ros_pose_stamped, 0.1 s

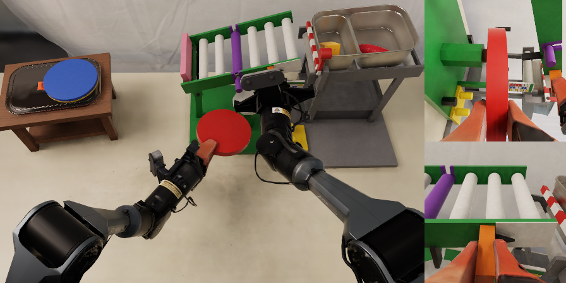R 514 -149 243, 96 -9 -26, -1 -95 31, 15. L 406 -8 133, 81 -58 -11, 9 -7 99, 16. Camera -2 -8 849, 51 -1 -86, -2 -100 0
right_pose: {position: {x: 0.5142, y: -0.1485, z: 0.2428}, orientation: {x: 0.789, y: 0.091, z: 0.594, w: 0.127}}
right_gripper: {position: 0.0150}
left_pose: {position: {x: 0.4064, y: -0.0083, z: 0.1332}, orientation: {x: 0.664, y: 0.337, z: 0.305, w: 0.593}}
left_gripper: {position: 0.0159}

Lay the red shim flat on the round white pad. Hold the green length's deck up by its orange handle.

right_pose: {position: {x: 0.5142, y: -0.1486, z: 0.2427}, orientation: {x: 0.789, y: 0.091, z: 0.594, w: 0.126}}
right_gripper: {position: 0.0000}
left_pose: {position: {x: 0.4110, y: -0.0099, z: 0.1533}, orientation: {x: 0.642, y: 0.332, z: 0.317, w: 0.614}}
left_gripper: {position: 0.0000}
